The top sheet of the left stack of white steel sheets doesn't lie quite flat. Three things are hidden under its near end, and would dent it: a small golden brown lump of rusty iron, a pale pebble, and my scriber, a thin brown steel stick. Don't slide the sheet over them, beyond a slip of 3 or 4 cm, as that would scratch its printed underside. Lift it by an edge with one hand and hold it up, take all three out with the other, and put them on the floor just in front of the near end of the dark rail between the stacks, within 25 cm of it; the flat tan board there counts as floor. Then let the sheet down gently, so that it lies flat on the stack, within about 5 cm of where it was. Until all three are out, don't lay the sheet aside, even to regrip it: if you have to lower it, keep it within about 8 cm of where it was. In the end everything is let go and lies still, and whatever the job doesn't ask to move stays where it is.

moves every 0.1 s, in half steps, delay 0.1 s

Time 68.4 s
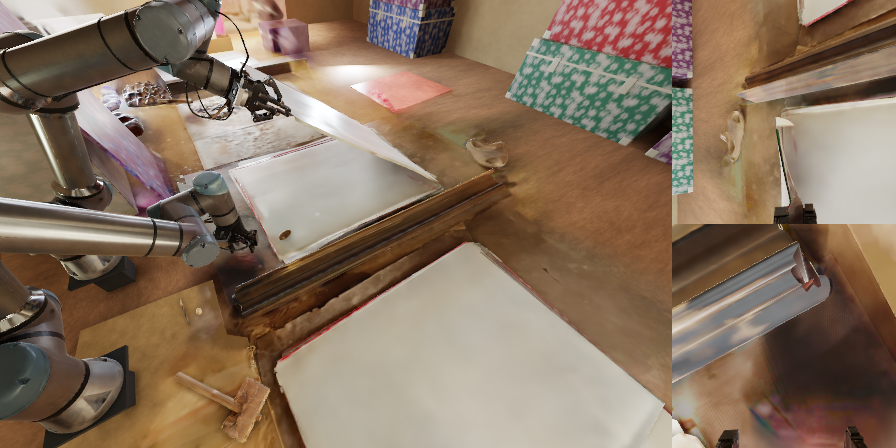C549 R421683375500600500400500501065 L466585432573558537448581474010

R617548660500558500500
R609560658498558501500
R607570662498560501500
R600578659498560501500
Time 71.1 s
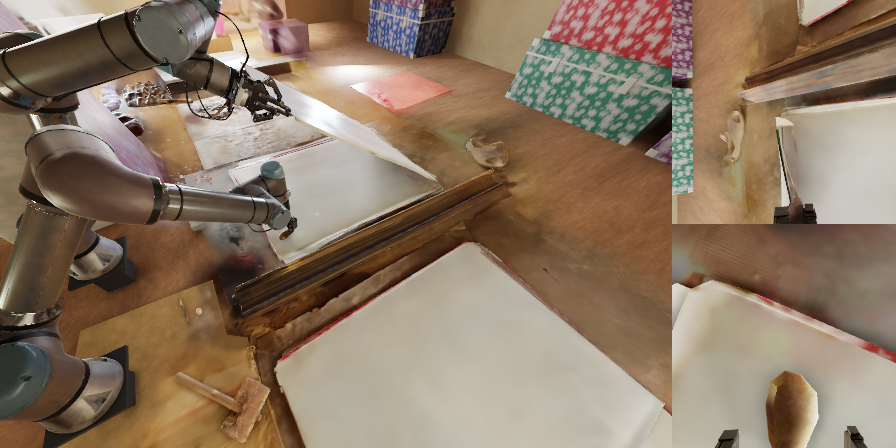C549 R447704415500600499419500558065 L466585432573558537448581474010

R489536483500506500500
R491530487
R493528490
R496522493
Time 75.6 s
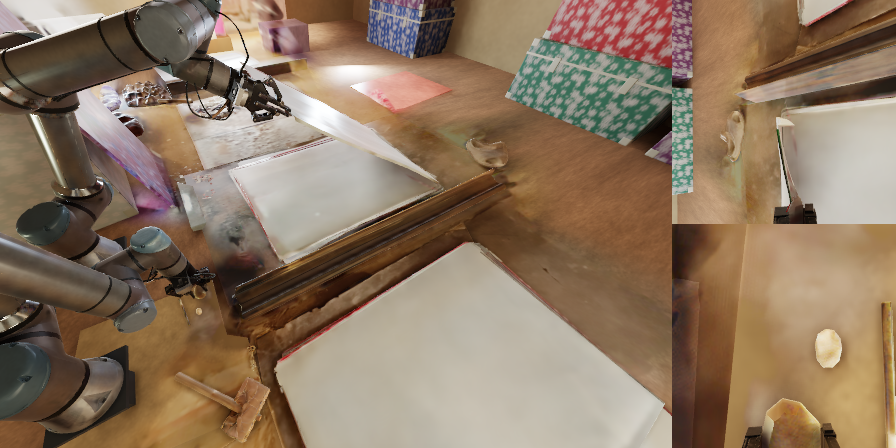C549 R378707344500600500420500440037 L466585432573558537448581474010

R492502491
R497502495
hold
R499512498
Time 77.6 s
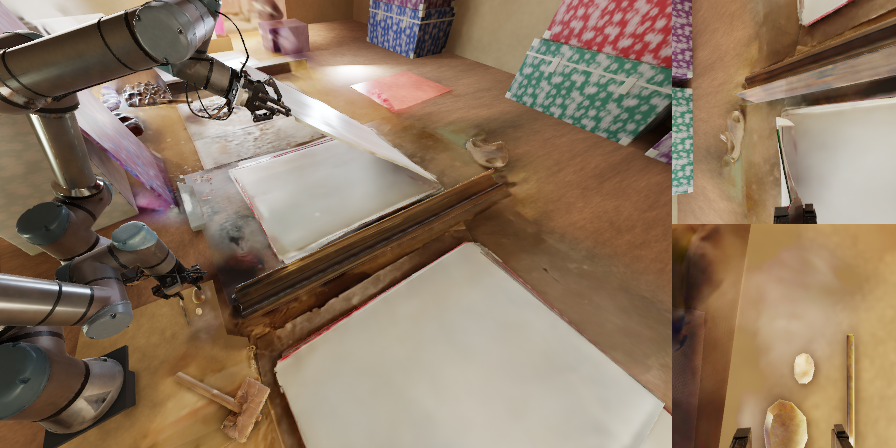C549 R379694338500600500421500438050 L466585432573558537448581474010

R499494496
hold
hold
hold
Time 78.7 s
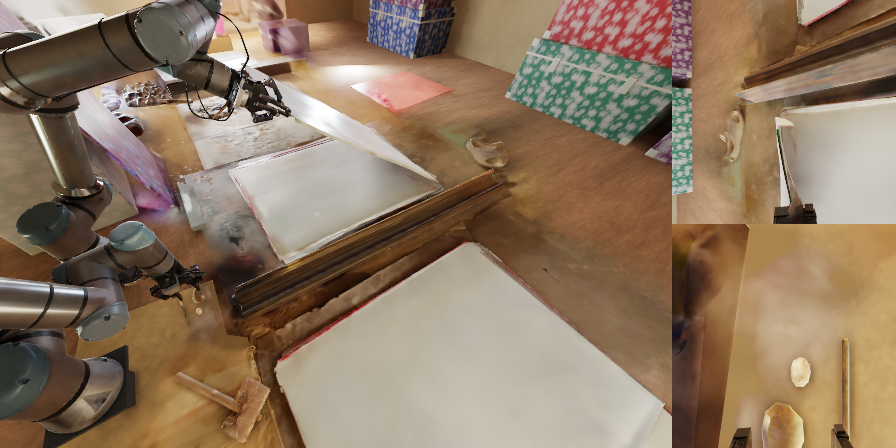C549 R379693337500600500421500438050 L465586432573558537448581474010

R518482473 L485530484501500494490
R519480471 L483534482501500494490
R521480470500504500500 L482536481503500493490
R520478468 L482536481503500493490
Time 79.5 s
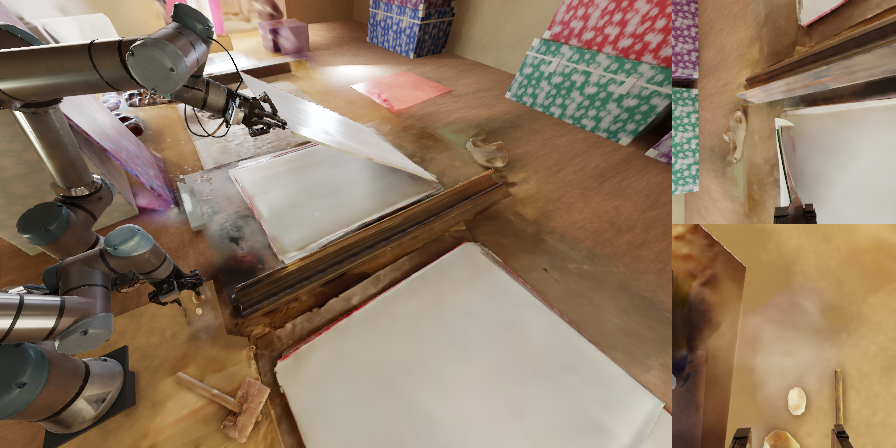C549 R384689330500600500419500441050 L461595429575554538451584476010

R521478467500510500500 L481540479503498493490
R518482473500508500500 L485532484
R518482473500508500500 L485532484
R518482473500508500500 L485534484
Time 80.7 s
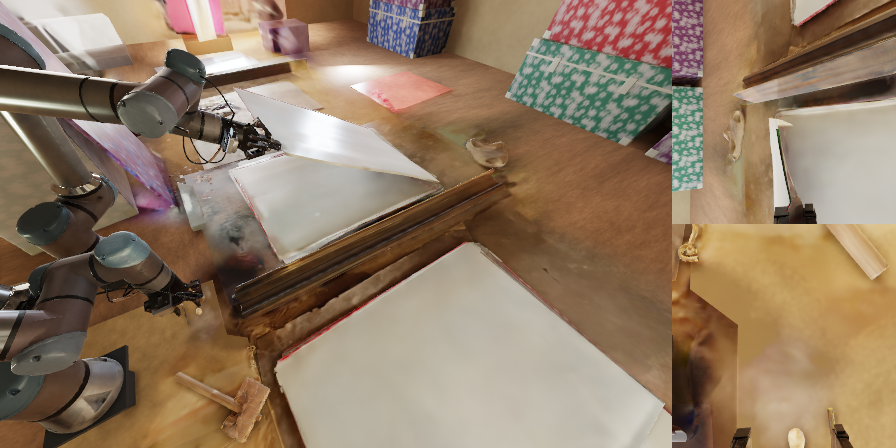C549 R390682319500600500413500450050 L455609423576551540455586477010

R520480472500508500500 L486538483501500497490
R522478471500508500500 L486540483
R522478468500510500500 L485542481
R522476468500510500500 L485542481
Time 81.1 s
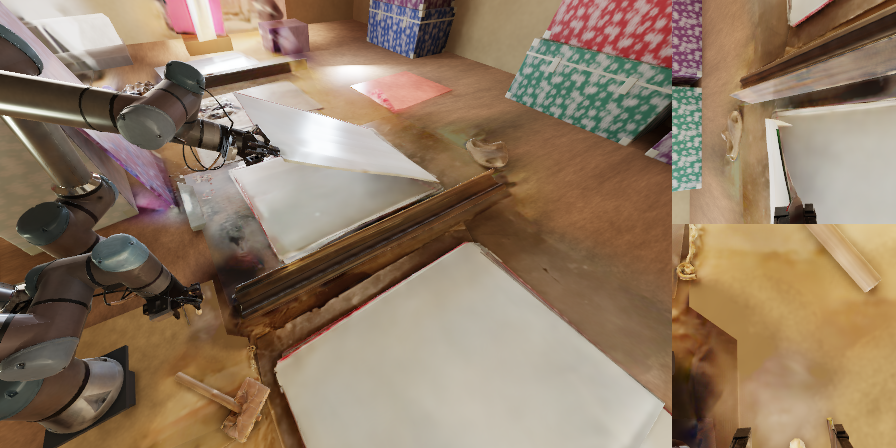C549 R392680316499600500412500453050 L454614421577550540455586477010

R522476468500510500500 L485542481
R518480473500508500500 L487534484
R518480473499508498500 L487536484
R520480472499508498500 L488536486
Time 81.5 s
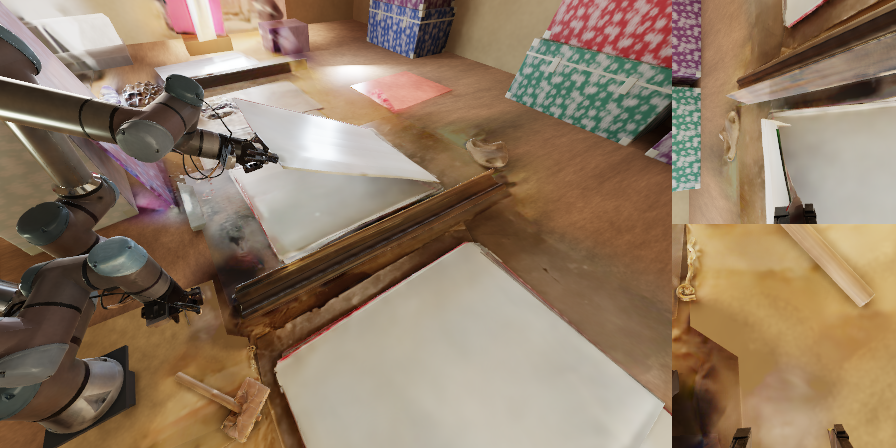C549 R395677312499600500410499457050 L452619419577550540456587477010

R522480471499508498500 L487540484
R522478471500508500500 L487542484
R522478468502508499500 L486542483500498500490
R522478468502510499500 L486544483
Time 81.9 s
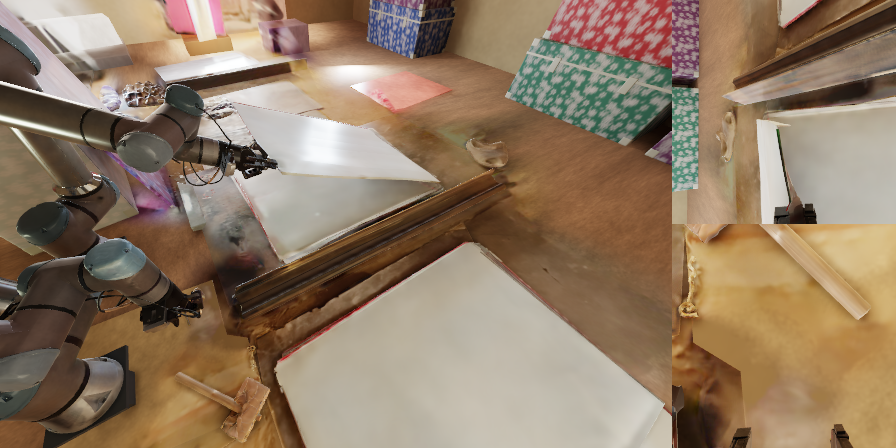C549 R397675309500600500409500459050 L451623418577550540456587477010

R522476468502510499500 L486544483
R518480473500508500500 L490536485
R520480475500508500500 L490536485
R518480473500508500500 L490538485
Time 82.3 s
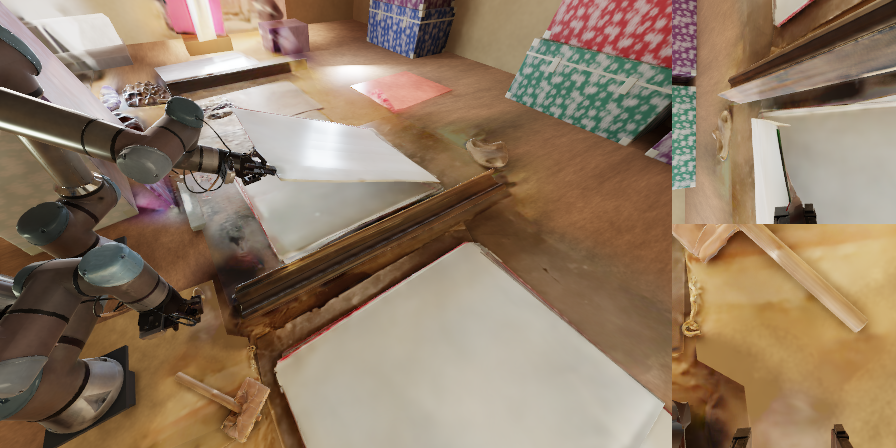C549 R399673305500600500407500463050 L449628416576550541456587477010

R520480472500508500500 L490542485
R521478470500508500500 L490546485
R521478470500508500500 L490548485
R522476468500510500500 L489548483
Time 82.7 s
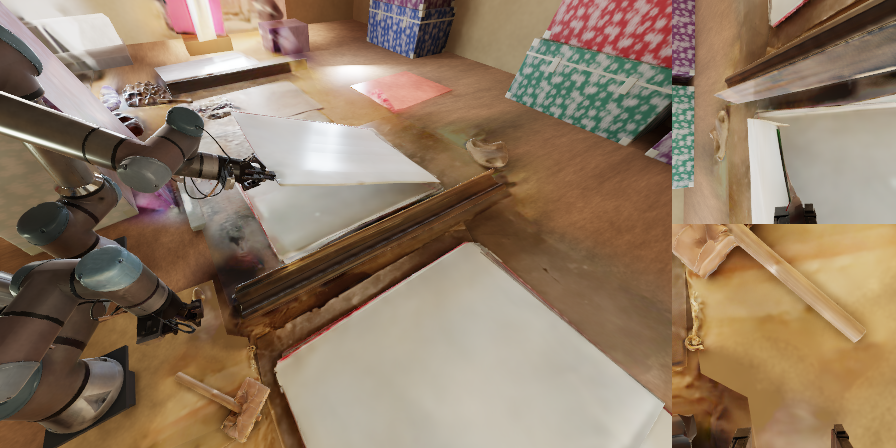C549 R402671302499600500406500466050 L448633414576550541456587477010

R522476468500510500500 L489548483
R518480473500508500500 L491540487
R518480473499508498500 L491540487
R518480473499508498500 L491542487
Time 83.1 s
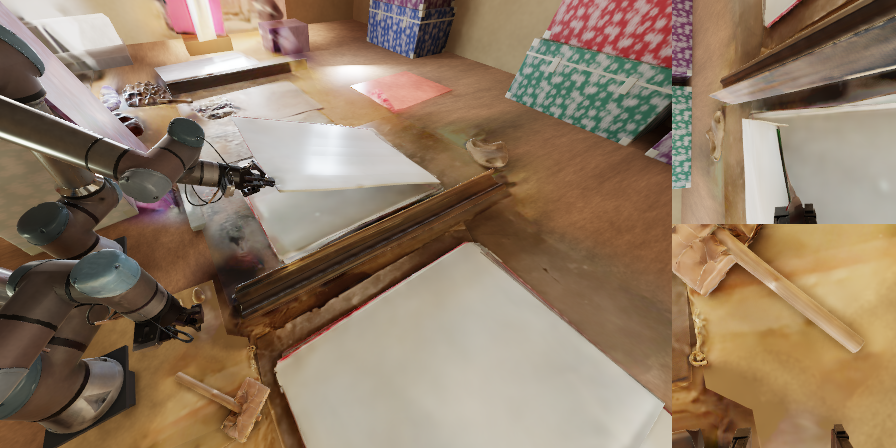C549 R404669299499600500405499470050 L447638413576550541456587477010

R519478471499508498500 L491544487
R521478470500508500500 L490548485500498500490
R522478468500510500500 L490548485
R522478468500510500500 L490550485
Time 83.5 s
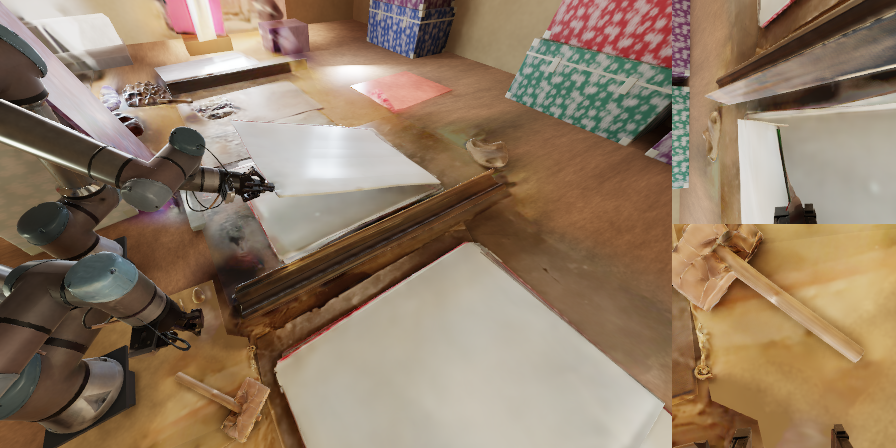C549 R406666296500600500404500473050 L446643412576550541456587476010

R522476468502510499500 L490550485
R518480473502508499500 L492542488
R514484481 L492542488
R509490489 L492542488
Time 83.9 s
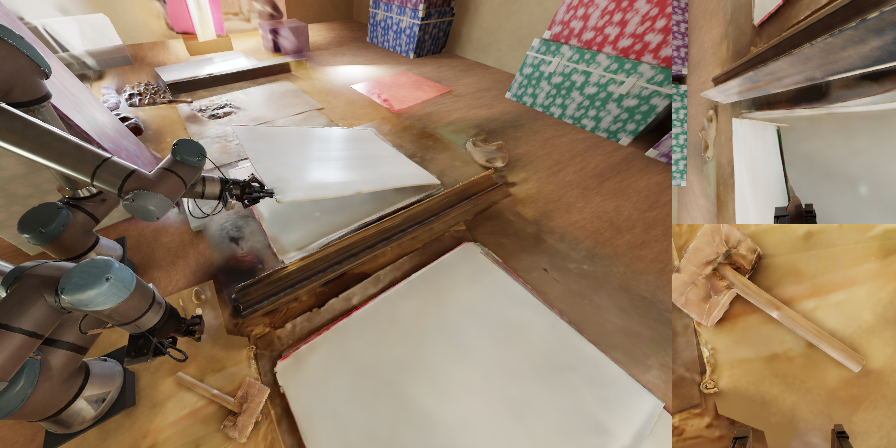C549 R408664292500600500403500477050 L445648410576550542456587476010

R506494494 L492544488
R503496498 L493548486
R502496499 L493548486
L493550486
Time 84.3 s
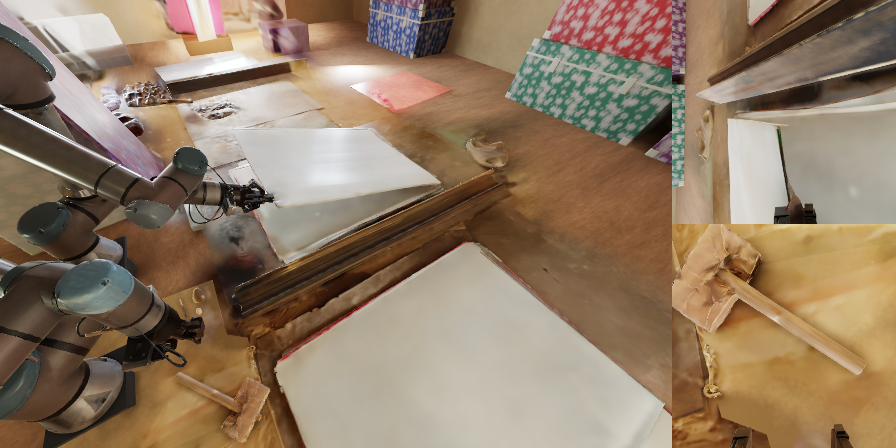C549 R409663291500600500402500478050 L444653409576550542456587476010

L493550486
L494542487
L495542489
L495542489
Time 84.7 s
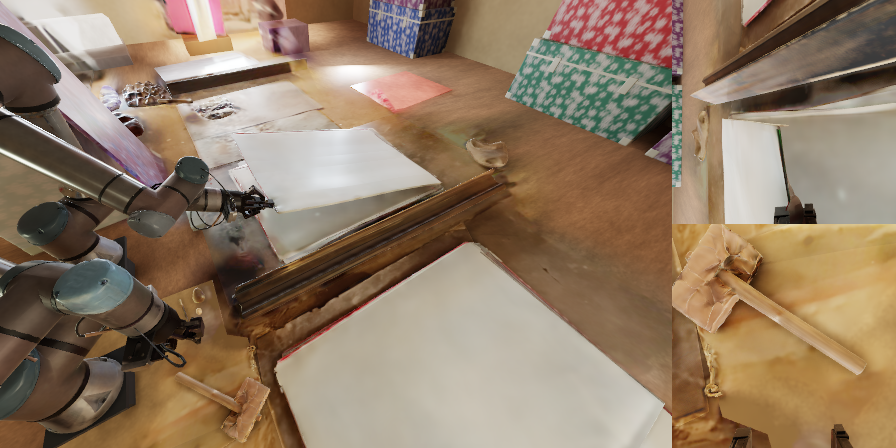C549 R409663291500600501402500478050 L443658407576550542456587476010

L493546490500498500490
L492548488
L492550488
L492550488
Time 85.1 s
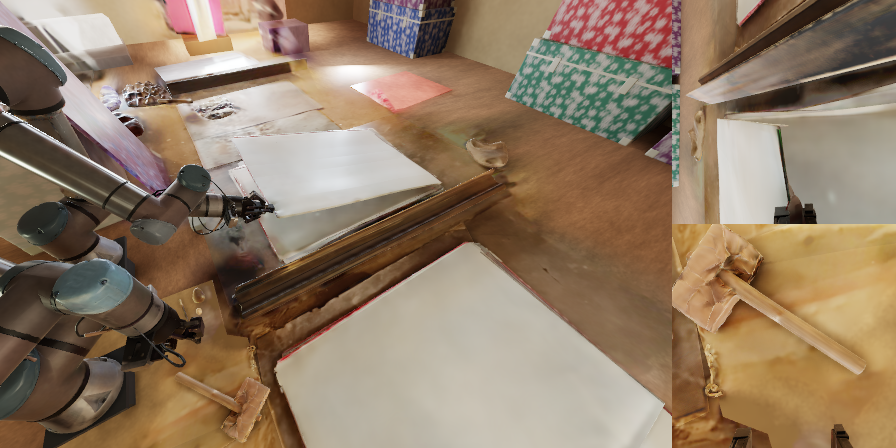C549 R409663291500600501402500478050 L443664406576550542456587476010

L494550487
L495542489
L495544489
L496544491
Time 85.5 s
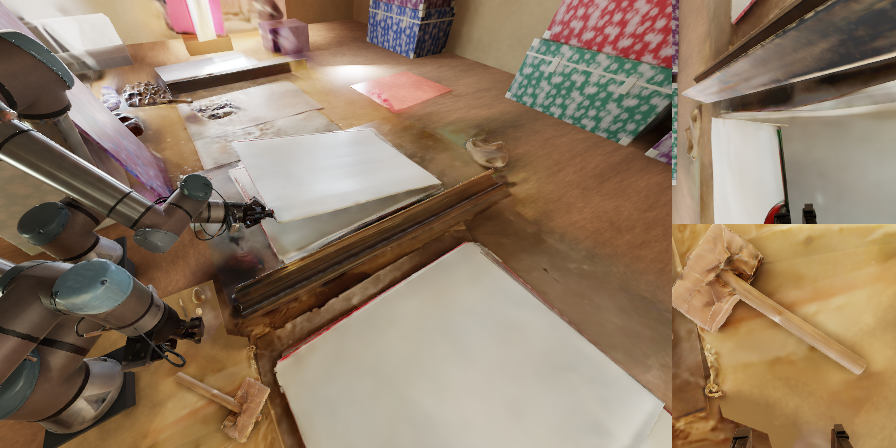C549 R409663291500600501402500478050 L442670405576550542457587476010

L496546491
L496548491
L495550489
L495550489
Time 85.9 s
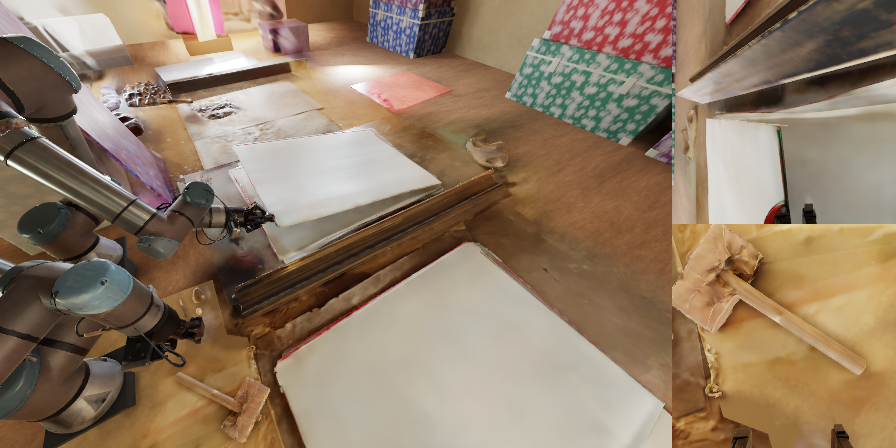C549 R409663291500600501402500478050 L442674404576550542457587476010

L495552489
L496544491
L496544493
L496544493
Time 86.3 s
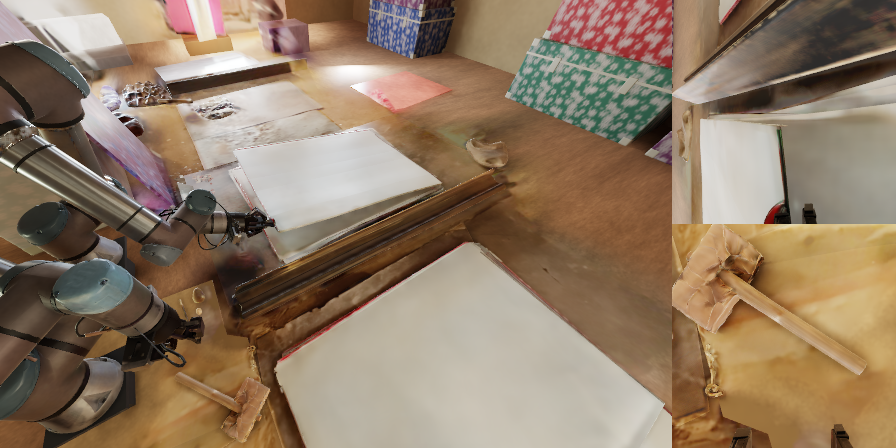C549 R409663291500600501402500478050 L441680403576550542457587476010

L495546496
L495548496
L493550497
L493550497
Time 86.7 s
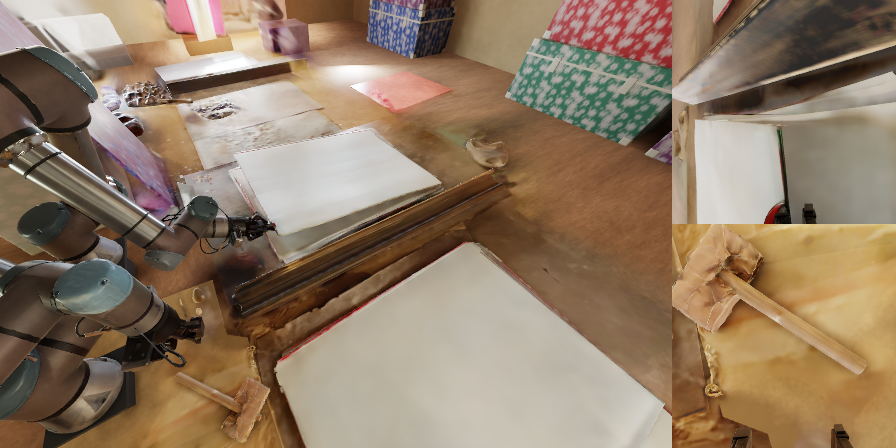C549 R409663291500600501402500478050 L441686402576550542457587476010

L493552497
L493542497
L494542499
L496542498
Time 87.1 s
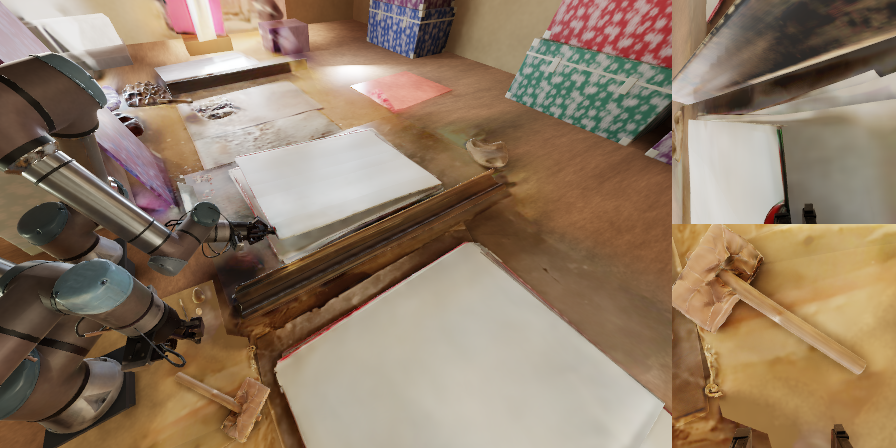C549 R409663291500600501402500478050 L440691402576550542457587476010

L496542498
L496540498
L496538498
L496536498
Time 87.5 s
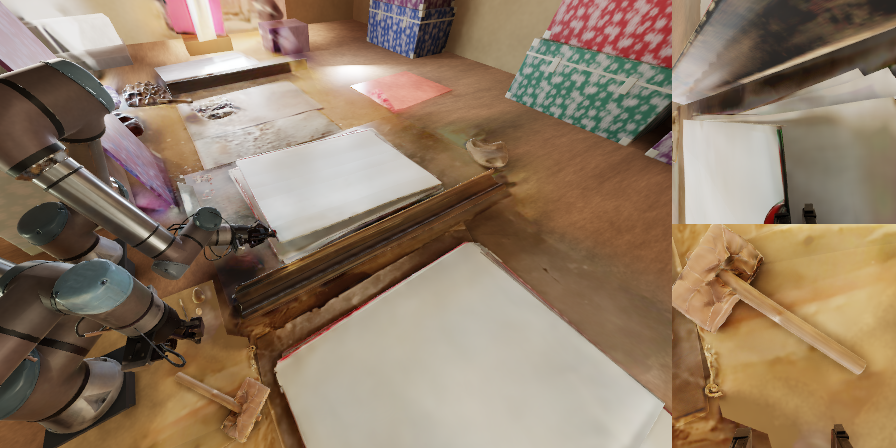C549 R409663291500600501402500478050 L440696402576550542457587476010

L497532499
L497530499
L497528499
L497526499
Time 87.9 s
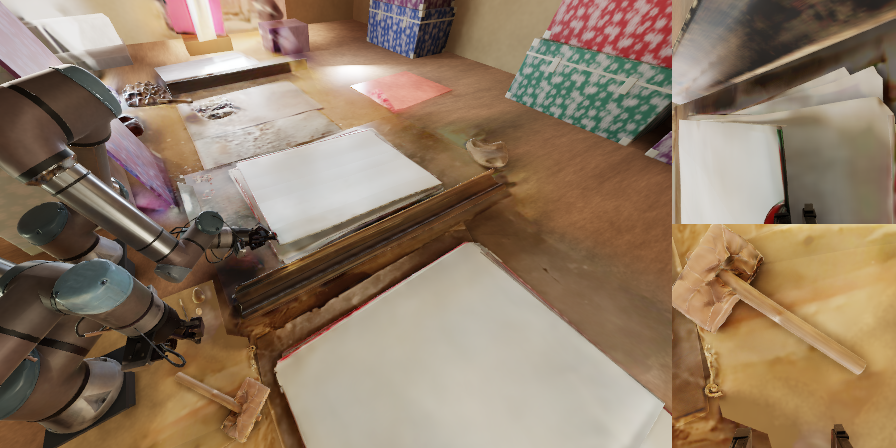C549 R409663291500600501402500478050 L440699402576550542457587476010

L497522499
L497520499
L497518499
L497516499
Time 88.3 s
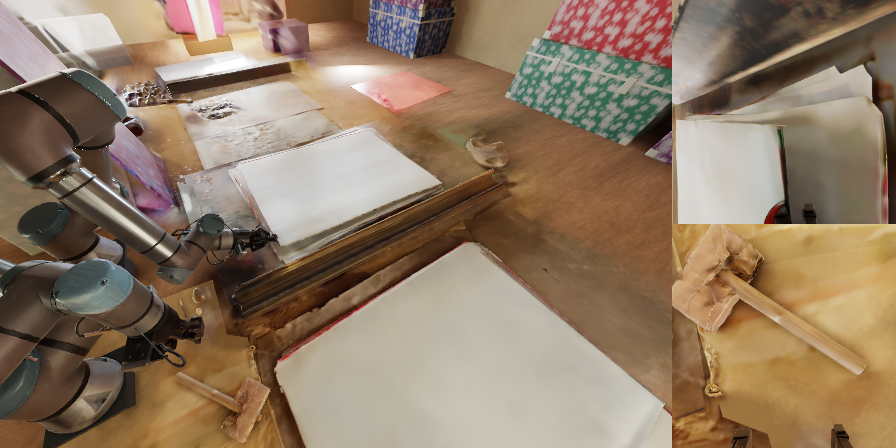C549 R409663291500600501402500478050 L440702402576550542457587476010

L497514499
L497514499
L497512499
L497512499
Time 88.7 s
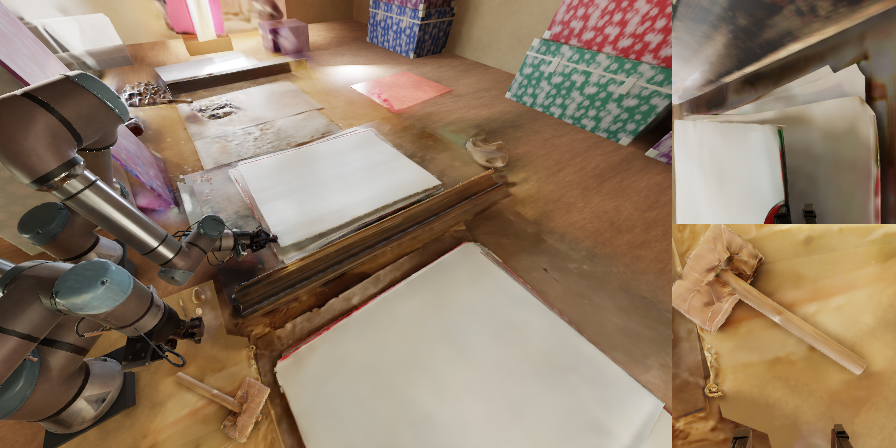C549 R409663291500600501402500478050 L440703402576550542457587476010

L497512499
L497512499
L497510499
L497510499
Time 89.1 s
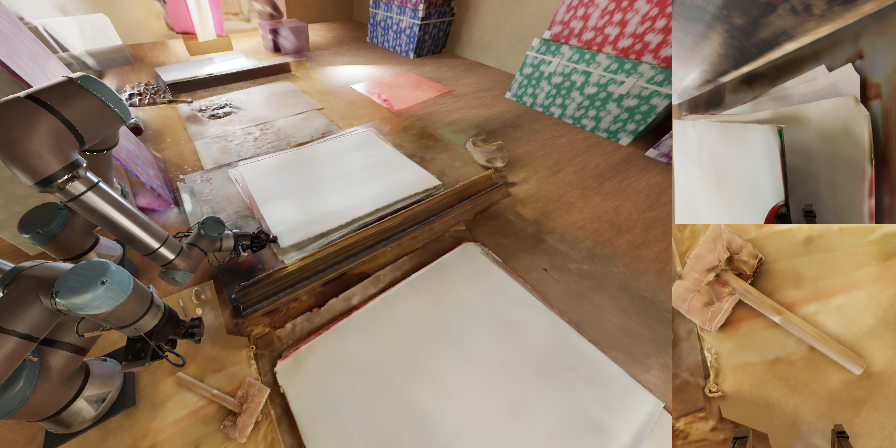C549 R409663291500600501402500478050 L440704402576550542457587476010

L497510499
L497508499
L497510499
L497510499
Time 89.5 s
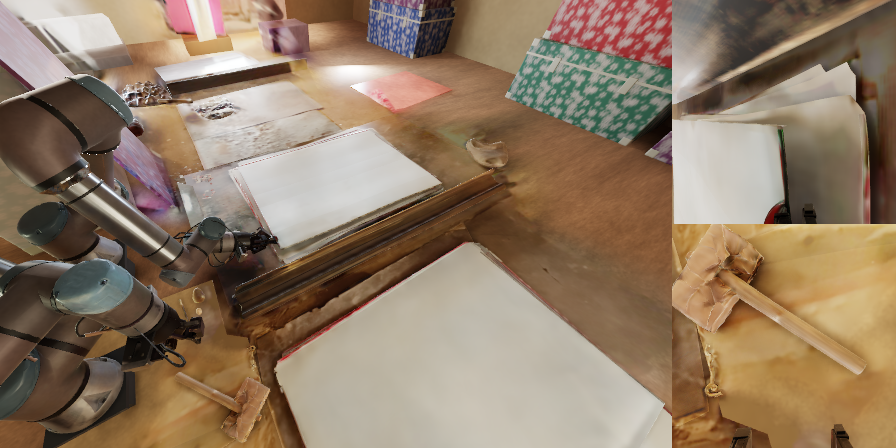C549 R409663291500600501402500478050 L439705402576550542457587476010

L497510499
L497510499
L497508499
L498506501
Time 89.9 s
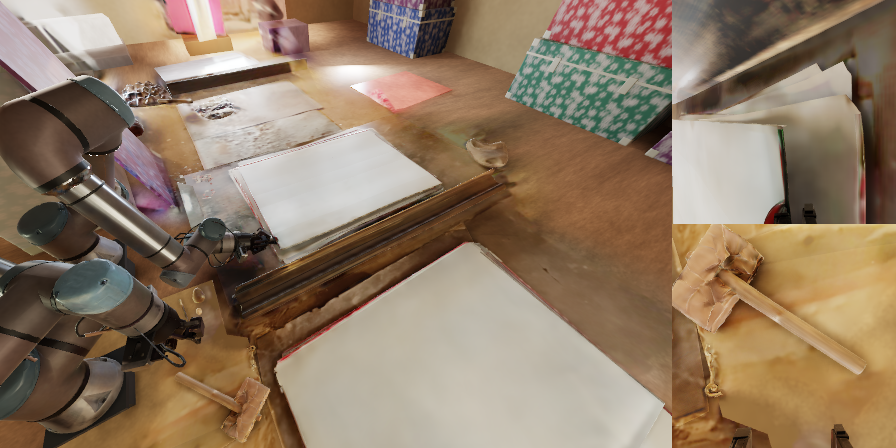C549 R409663291500600501402500478050 L439706402576550542457587476010

L498504501
L500504500
hold
L500502500500498500514
L500500500500498500510
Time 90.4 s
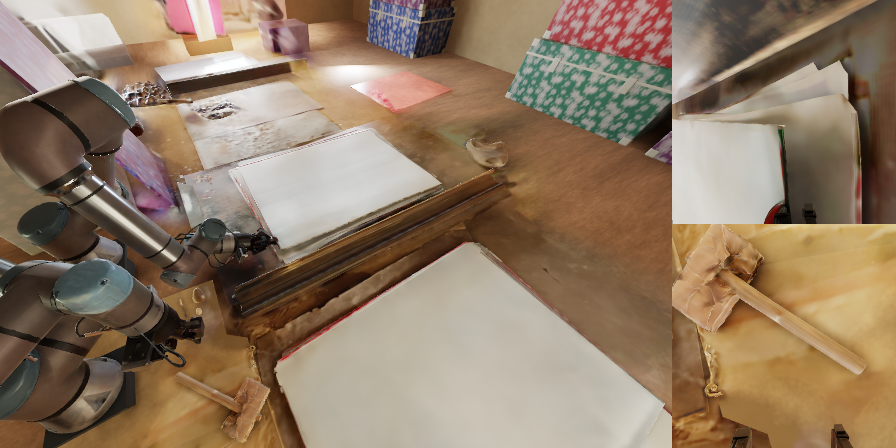C549 R409663291500600501402500478050 L439707402576550542456587476010

L499500498500498500510
L496498498500498500510
L491498494500500500505
L487498492
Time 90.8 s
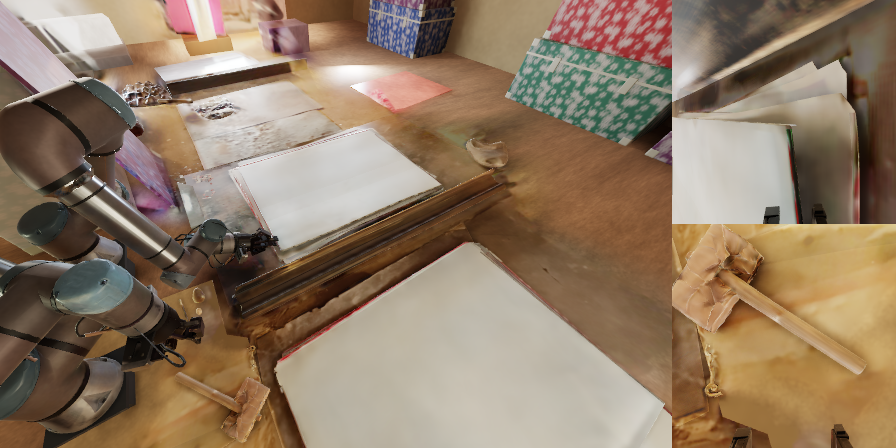C549 R409663291500600501402500478050 L439707402575550543457587475020

L478498488
L473498484
L458480480
L446462476
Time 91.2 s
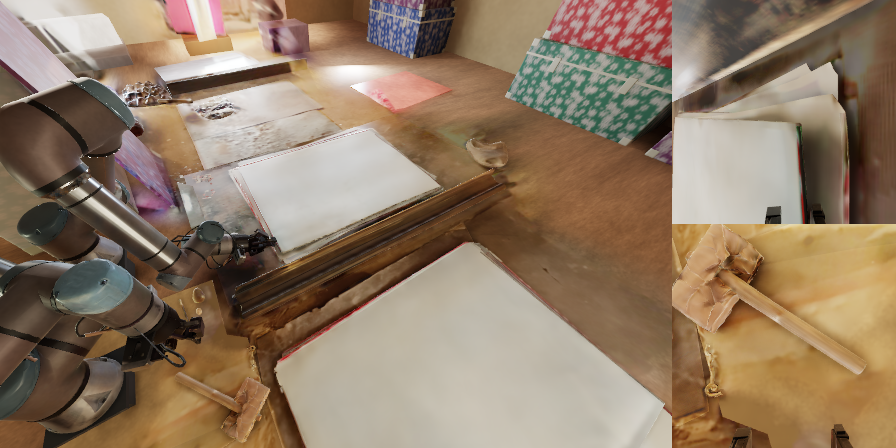C549 R409663291500600501402500478050 L436707400575550543457587476019

L432424478500500500521
L423390481500500500521
L425378487500500500540
L431374493500500500540
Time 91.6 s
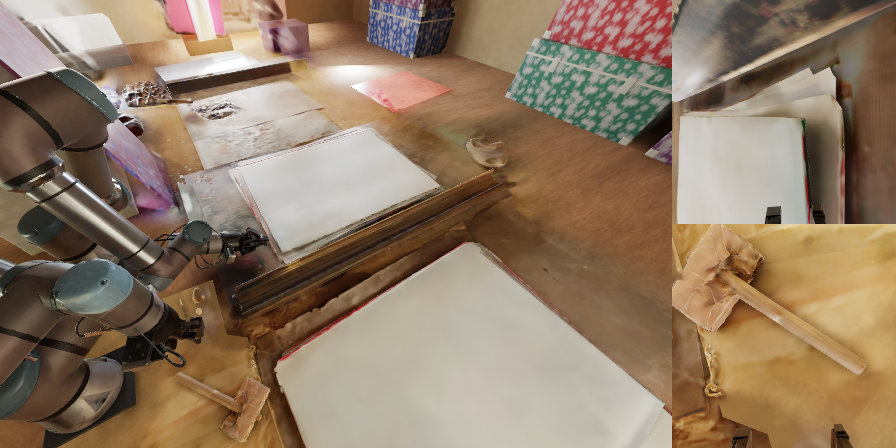C549 R409663291500600501402500478050 L428697397575550543457587476030

L450406497500500500531
L467436500500500500520
L481464500500500500510
L490482499
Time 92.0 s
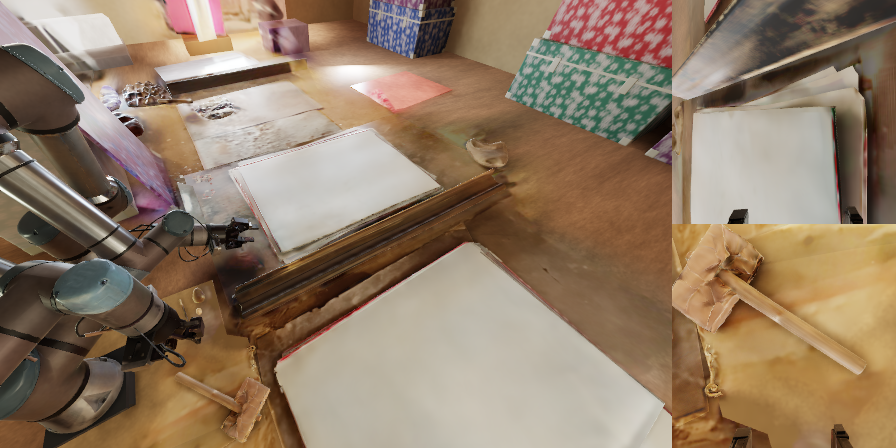C549 R409663291500600501402500478050 L423687397575550543457587476060

L496492501
L496496501
hold
hold
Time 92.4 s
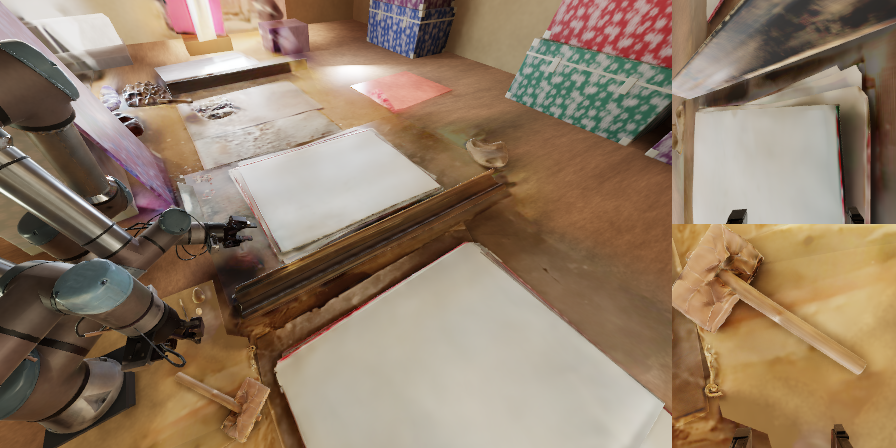C549 R409663291500600501402500478050 L422685397575550543457587476060

hold
hold
hold
hold
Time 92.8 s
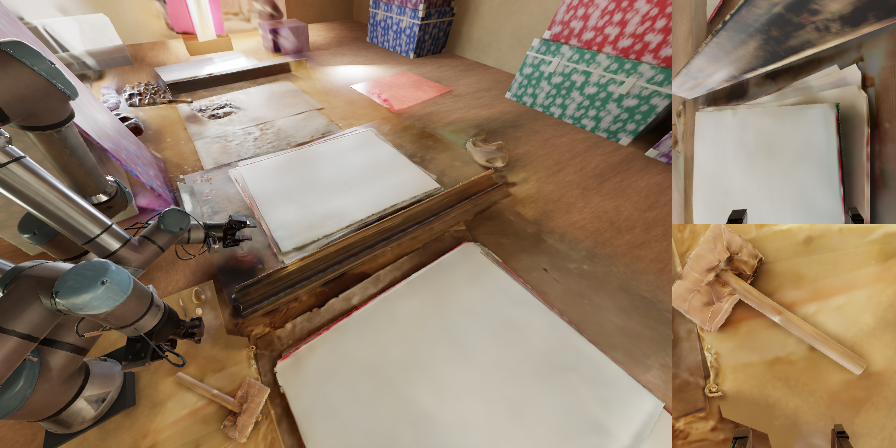C549 R409663291500600501402500478050 L422685397575550543457587476060

hold
hold
hold
hold
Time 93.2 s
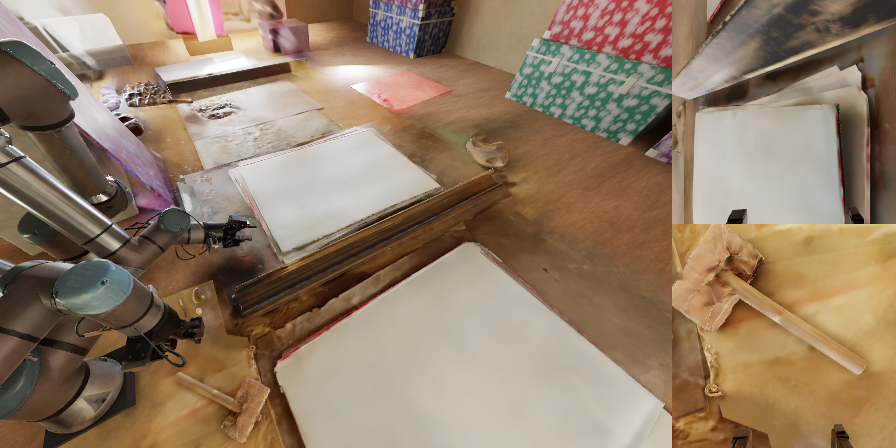C549 R409663291500600501402500478050 L422685397575550543457587475060

hold
hold
hold
hold
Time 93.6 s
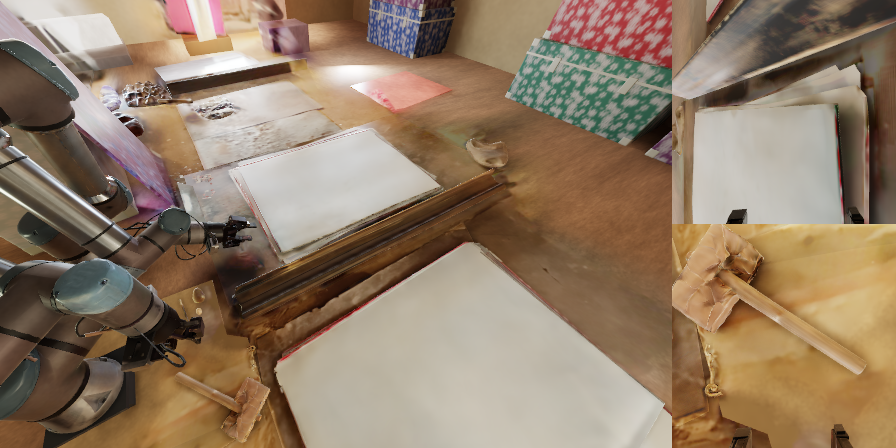C549 R409663291500600501402500478050 L422686397575550543457587476060

done
